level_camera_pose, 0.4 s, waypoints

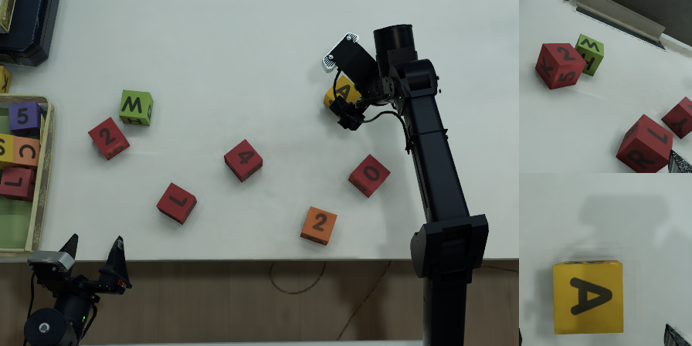R 170 1274 458, -29 92 27, 67 -1 74, 79. L -268 1252 185, 23 23 95, 89 -44 -11, 88. Camera 1361, 0 97 24, 100 0 0
R542819365471592527567499574079 L433813296523523595589456489088

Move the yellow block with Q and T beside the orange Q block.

R539830367470592527567500574078
